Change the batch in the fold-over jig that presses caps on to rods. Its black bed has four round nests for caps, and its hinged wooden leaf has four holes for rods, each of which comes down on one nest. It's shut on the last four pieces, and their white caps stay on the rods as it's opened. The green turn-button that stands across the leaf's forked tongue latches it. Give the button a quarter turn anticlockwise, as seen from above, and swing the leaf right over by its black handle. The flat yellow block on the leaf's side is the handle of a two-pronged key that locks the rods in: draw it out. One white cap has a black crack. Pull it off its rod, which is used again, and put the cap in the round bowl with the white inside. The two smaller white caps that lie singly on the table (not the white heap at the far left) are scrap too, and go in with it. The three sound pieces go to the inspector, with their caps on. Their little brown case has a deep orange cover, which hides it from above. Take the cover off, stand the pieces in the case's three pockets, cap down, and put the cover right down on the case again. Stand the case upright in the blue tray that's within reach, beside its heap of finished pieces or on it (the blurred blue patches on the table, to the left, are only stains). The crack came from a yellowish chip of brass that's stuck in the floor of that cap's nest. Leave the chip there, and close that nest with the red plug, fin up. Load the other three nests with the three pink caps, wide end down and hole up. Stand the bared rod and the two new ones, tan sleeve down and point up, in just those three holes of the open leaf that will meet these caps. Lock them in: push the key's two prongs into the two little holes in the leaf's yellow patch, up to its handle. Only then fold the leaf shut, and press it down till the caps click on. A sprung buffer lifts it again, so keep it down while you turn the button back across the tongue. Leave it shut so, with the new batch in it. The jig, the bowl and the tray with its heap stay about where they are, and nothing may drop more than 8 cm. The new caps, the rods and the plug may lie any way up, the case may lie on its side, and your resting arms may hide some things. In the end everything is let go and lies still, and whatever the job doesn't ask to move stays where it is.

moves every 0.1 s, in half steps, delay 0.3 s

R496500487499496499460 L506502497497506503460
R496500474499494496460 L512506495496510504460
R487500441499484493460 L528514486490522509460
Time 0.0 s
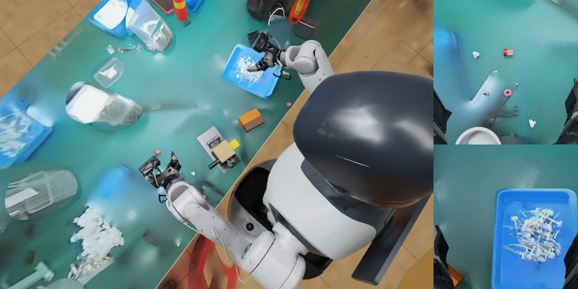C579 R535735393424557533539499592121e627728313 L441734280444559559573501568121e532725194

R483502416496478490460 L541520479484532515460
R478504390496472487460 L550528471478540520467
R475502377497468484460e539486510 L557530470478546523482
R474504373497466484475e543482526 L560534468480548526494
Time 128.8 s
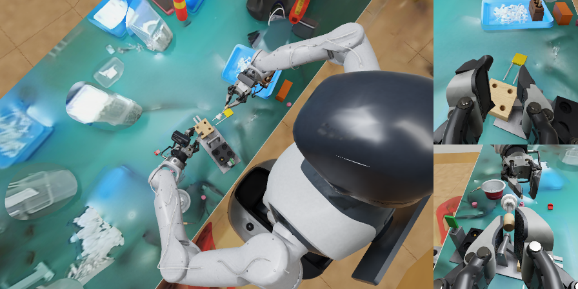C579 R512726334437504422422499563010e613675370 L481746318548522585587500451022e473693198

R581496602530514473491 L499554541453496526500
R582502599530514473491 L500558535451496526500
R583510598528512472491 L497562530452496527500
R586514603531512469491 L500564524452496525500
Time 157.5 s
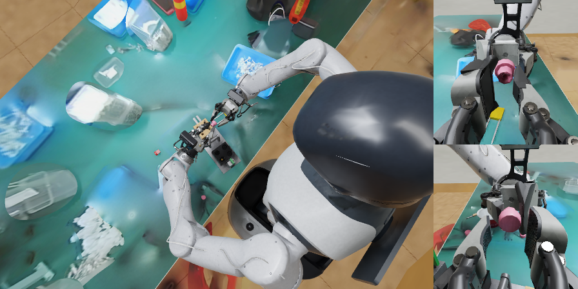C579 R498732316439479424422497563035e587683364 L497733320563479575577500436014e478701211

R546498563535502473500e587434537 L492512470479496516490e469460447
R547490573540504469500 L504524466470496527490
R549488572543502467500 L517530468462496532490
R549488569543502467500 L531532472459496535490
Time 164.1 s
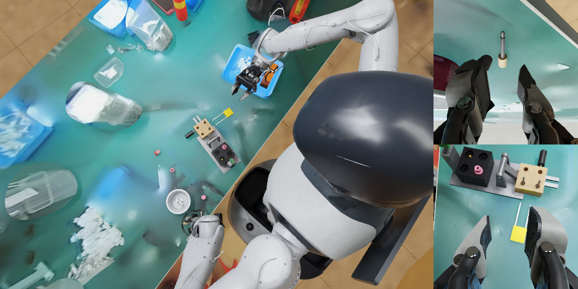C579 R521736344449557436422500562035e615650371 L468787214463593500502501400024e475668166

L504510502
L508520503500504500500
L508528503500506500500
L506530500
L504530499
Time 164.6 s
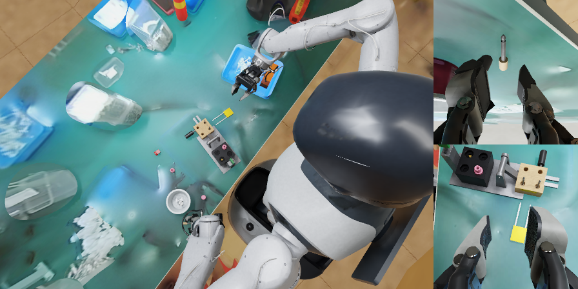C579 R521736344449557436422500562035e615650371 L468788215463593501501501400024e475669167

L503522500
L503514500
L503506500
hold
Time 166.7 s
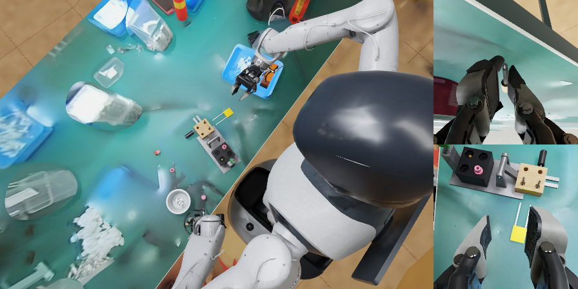C579 R521736344449557436422500562035e615650371 L470791215467594500500500400003e474670168

L496434614513472461498
L498448626516470458498
L500454635518468457498
L504464629519470458498
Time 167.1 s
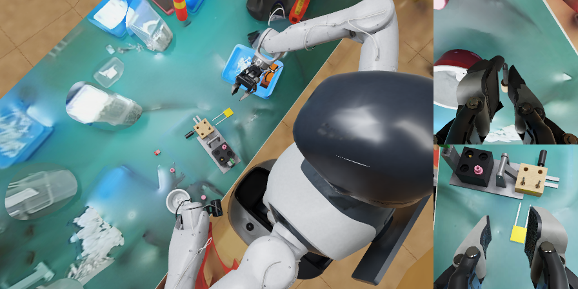C579 R521736344449557436422500562035e615650371 L474776228496600499519500402003e473664168

L504472629522472461498e471504567
L505478628523470460498e475506568
L505482628523468460498
L508490625527468462498
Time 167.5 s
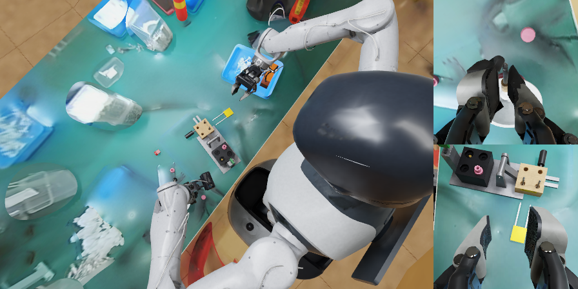C579 R521736344449557436422500562035e615650371 L477768254527595515542502409003e468666179

L512494624529470463498
L514502622530470465498
L514504628533470465498
L515516621534470466498
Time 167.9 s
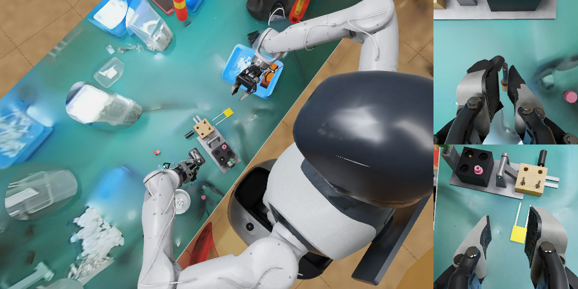C579 R521736344449557436422500562035e615650371 L479765282547578541562503422003e465671192

L514524617537470469499
L515536594532474473499
L512544578528478477499
L508540547516486485499
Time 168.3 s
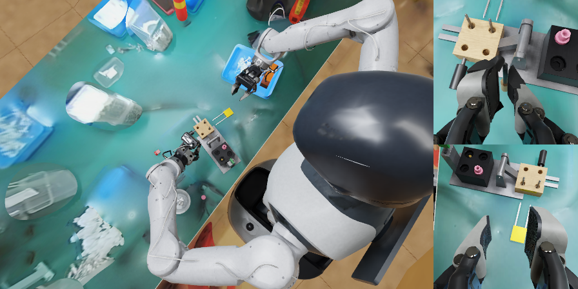C579 R521736344449557436422500562035e615650371 L482765309551551569579504439003e467684204

L506532524507492493499
L497514511503494497499
L500504506
hold
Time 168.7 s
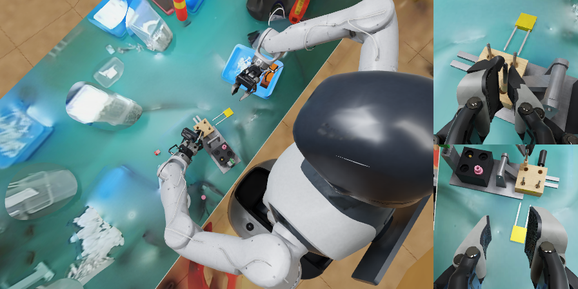C579 R521736344449557436422500562035e615650371 L484772322547532582587502450003e475697216

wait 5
L501502499
L500502497
L500508494
L500512494
L502516496
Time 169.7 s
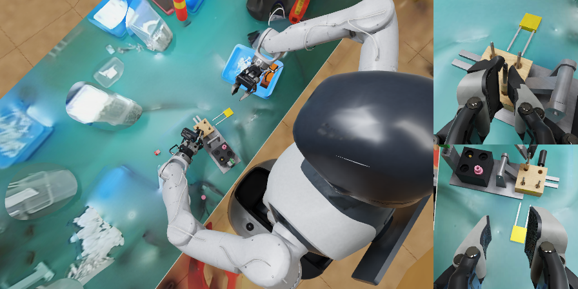C579 R521736344449557436422500562035e615650371 L484774323545531584588502452003e477698218

L503516497
L501516499
L500512497
L502516496
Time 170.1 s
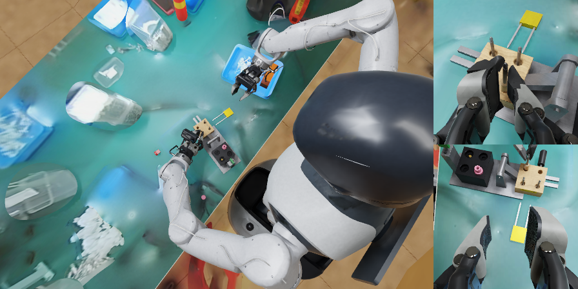C579 R521736344449557436422500562035e615650371 L484775323545530584588502452003e478699218

L500520494
L502520493
L500500500500500500499
L500500500
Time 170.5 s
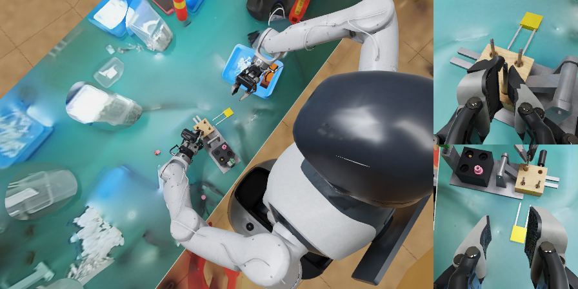C579 R521736344449557436422500562035e615650371 L484776324546528584588502452003e479700220

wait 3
L499500499
L500498497
L499496496
L497492497
L496494496
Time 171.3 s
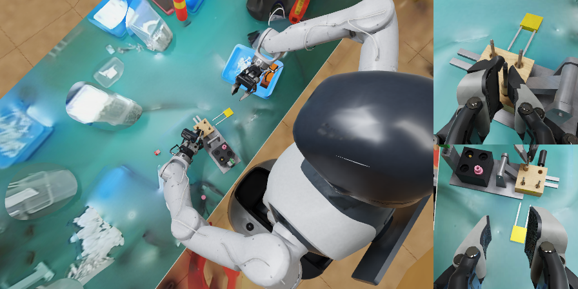C579 R521736344449557436422500562035e615650371 L484776324546528584588501452003e479701221

L496496498
L497496500
L497496500
L497496500
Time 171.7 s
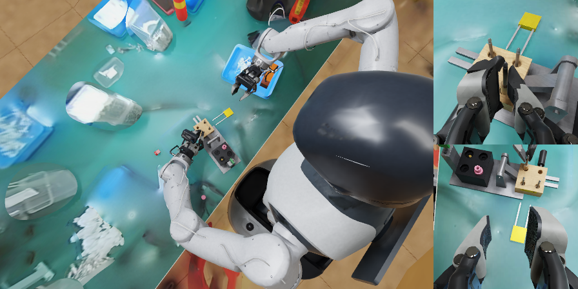C579 R521736344449557436422500562035e615650371 L484776323546528584588501452003e479700219

L496496501
L496496501
L496496501
L496496501
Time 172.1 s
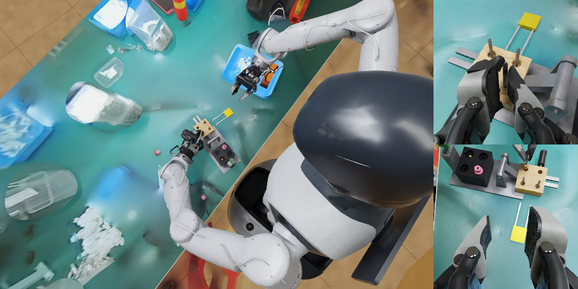C579 R521736344449557436422500562035e615650371 L484775323546528584588501452003e479700219

L496496501
L497496500
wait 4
L500500500
L500502500
L500502500502500496499
L501500501505500493499
L504502499503502494499
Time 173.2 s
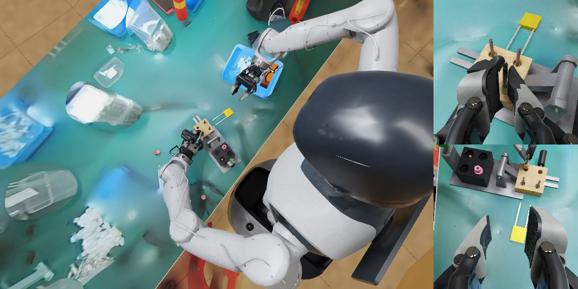C579 R521736344449557436422500562035e615650371 L484775323546528584588501452003e479700219

L506506497
L503506497
L504506499
L506508497
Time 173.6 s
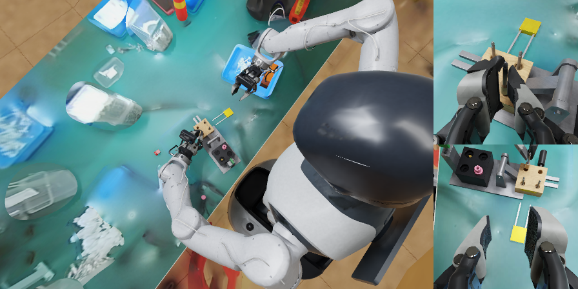C579 R521736344449557436422500562035e615650371 L483774323547525585588500452003e480701221

L506510497
L504512496
L504512496
L506514495
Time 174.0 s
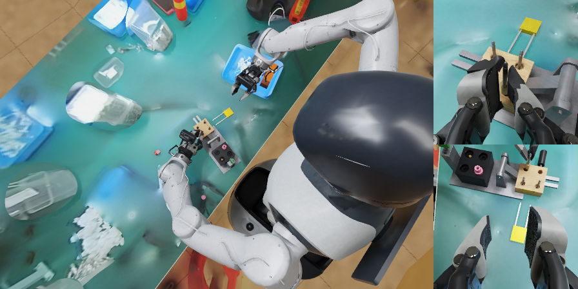C579 R521736344449557436422500562035e615650371 L483775324547525585588500452003e480701222

L506518495
L506520495
L500500500500500500499
L500500500
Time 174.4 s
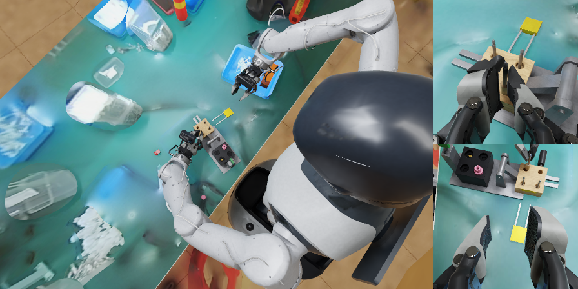C579 R521736344449557436422500562035e615650371 L483775324547523585588500452003e481702223

hold
hold
hold
hold
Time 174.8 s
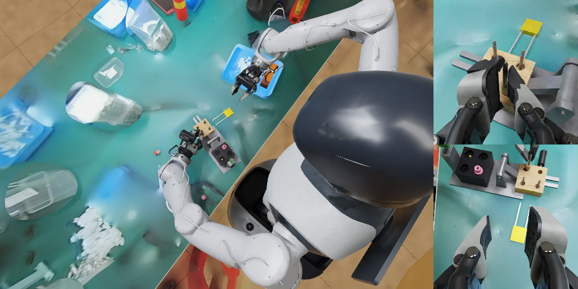C579 R521736344449557436422500562035e615650371 L483775324547523585588500452003e482702224

hold
L501500499
L501498499
L503496497
L503496494
L503496494
L503498497
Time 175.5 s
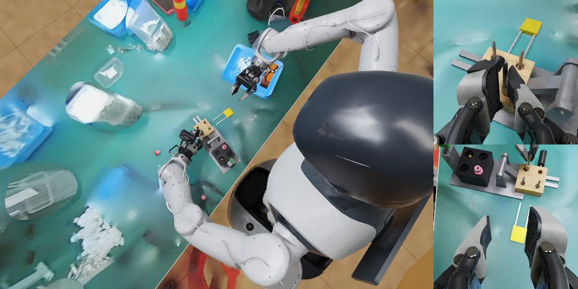C579 R521736344449557436422500562035e615650371 L484775324547523585588500452003e481702223

hold
hold
hold
hold
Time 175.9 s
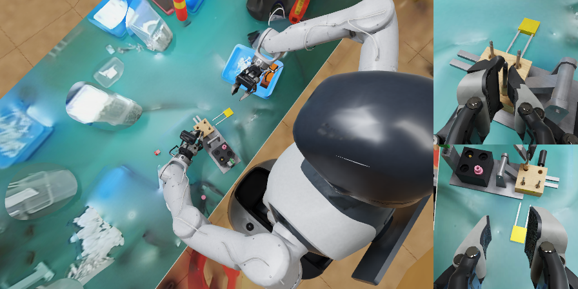C579 R521736344449557436422500562035e615650371 L484775323547523585588500452003e481702222

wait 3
L500502500
L500504500
hold
L504502499
L504504499
L504504499
L503504500
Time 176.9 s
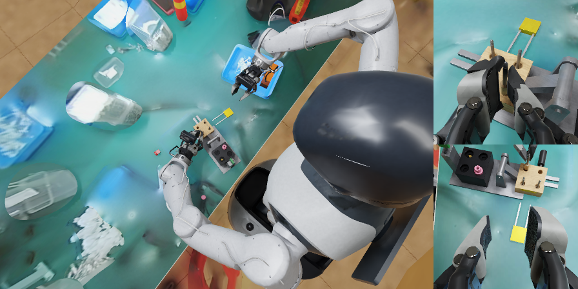C579 R521736344449557436422500562035e615650371 L484775323547523585588500452003e481702222

L501506499
L501506499
L503506497
L503508497
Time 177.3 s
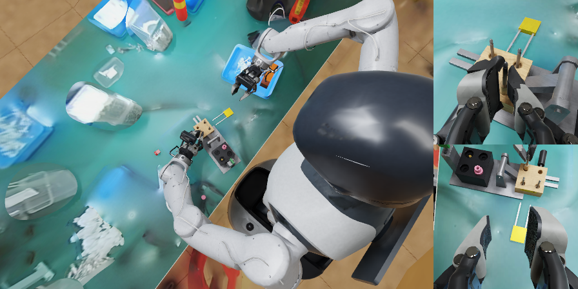C579 R521736344449557436422500562035e615650371 L484776323547523585588500452003e481702222

L501506499
L501506499
hold
hold
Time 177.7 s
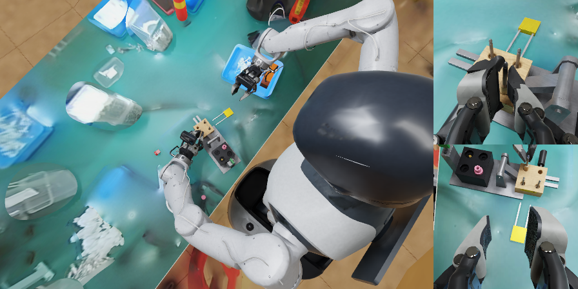C579 R521736344449557436422500562035e615650371 L484776323547523585588500452003e482703223

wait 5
L500502500
L500504500
L500506500
L499506499
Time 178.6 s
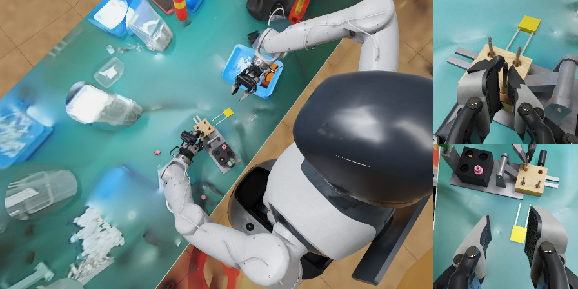C579 R521736344449557436422500562035e615650371 L484777323547523585588500452003e482703224

L499508499
L500508500
L500506500
hold
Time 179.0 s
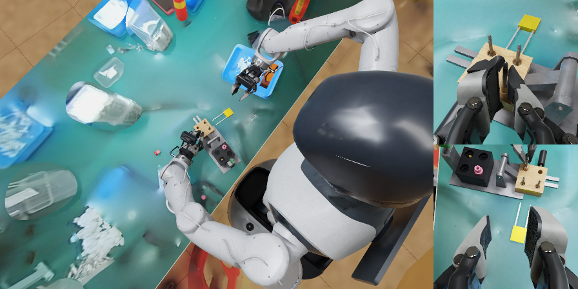C579 R521736344449557436422500562035e615650371 L484778323547523585588500452003e483703225

hold
hold
hold
R495496494496500504500 L500502500500500500514
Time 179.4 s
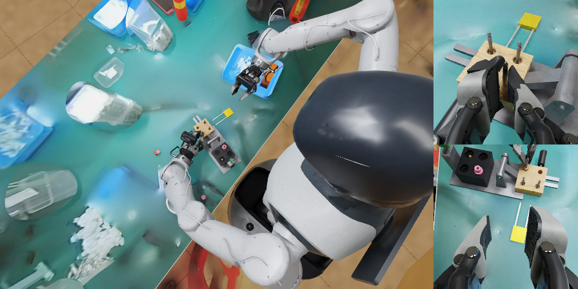C579 R521736344449557436422500562035e615650371 L484778323547523585588500452003e484704226

R491492490491500508500 L500502500500500500514
R476490473478500517500 L497500494500500500511
R465490459469500525500 L496496490
R457502444462498529500 L492490470494498503500
R450508432456498535500 L490484453488496508500
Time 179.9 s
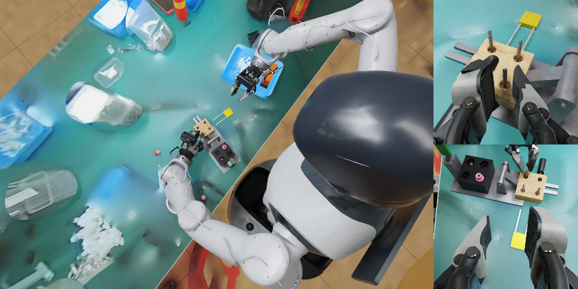C579 R519733342446550432422499562035e613652372 L484779323547523585588500452014e484704225

R447516427456498535500 L489470429480492513500
R473520452475498517500 L497472452485494508500
R471518453474498519500 L500468438481492509500
R461502457469500525500 L503480411465488518522
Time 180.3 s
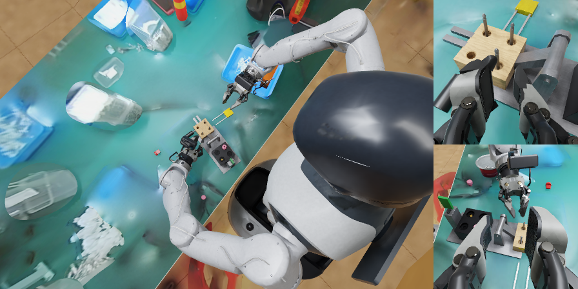C579 R509730331438514423422497562035e604664371 L483779314543533584589500454015e478699213

R464516446471498521500 L503480381457486521522
R476510465481498515500e474566472 L512486379455486519513
R488510478490498507500e494546481 L513492375452486519500
R494502497494502503500 L513498377452486516500
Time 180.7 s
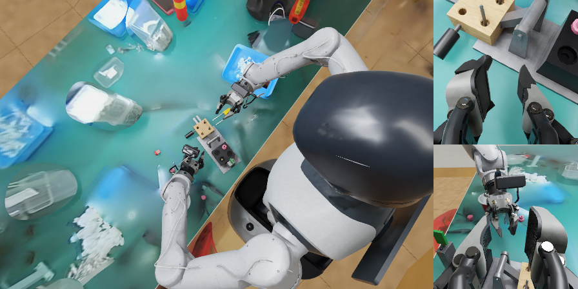C579 R502731322438487422422497563035e593678367 L481777297532555577592501462029e471687191

L511502382454486515500e520464439
L510512386453486513500e519478456
L511522387451484512500
L511524414461488508500
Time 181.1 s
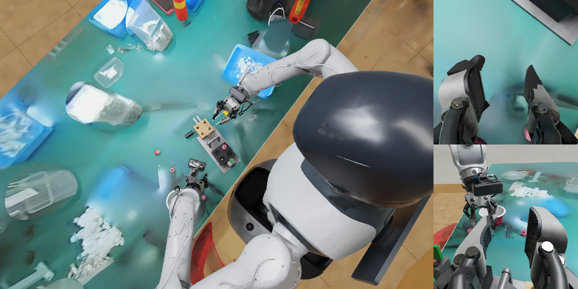C579 R500732319440478423422497562035e590686364 L483778269514583554596502472036e472675174

Re511512498 L513524437471492504500
Re514514498 L506516468484496503500
L508508490494498500500
L504502499
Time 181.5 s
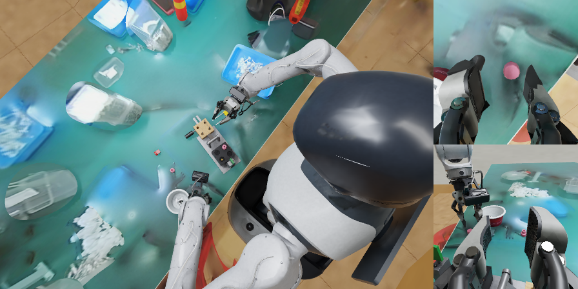C579 R500731318440478423422498562035e591687364 L483783248503597526598502481036e475672169

hold
hold
hold
L500504500
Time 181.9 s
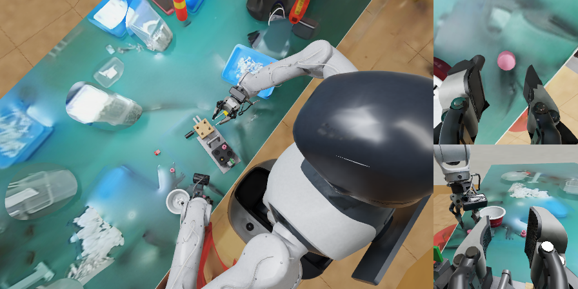C579 R500731318440478423422498562035e592688363 L484784245502598521598502482036e474673169

L500510500
L501520501
L501526501
L503528500
L503528500
L503522503
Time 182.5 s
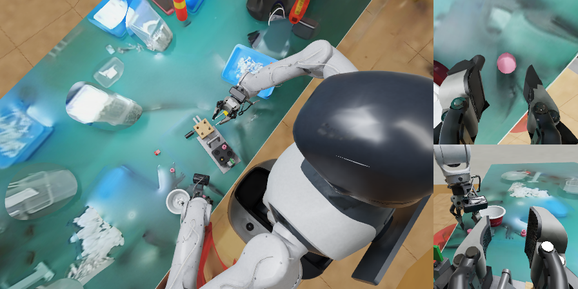C579 R500731319440478423422498562035e592688363 L484787245502598521598502483036e474674170

L501514501
L500506503500502500474
L501502501500502500474
L500500503500500500484
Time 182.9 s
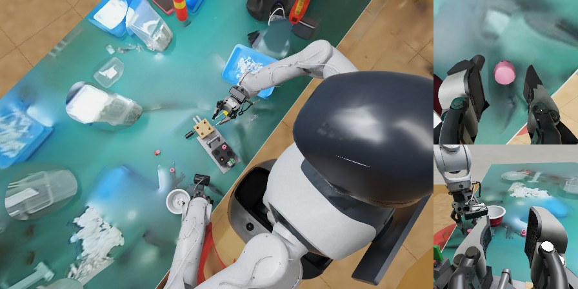C579 R500731319440478423422498562035e592688363 L485792245502598521598502483036e474677172

L499500501500500500490
L499500501500500500490
L499500501500500500490
hold
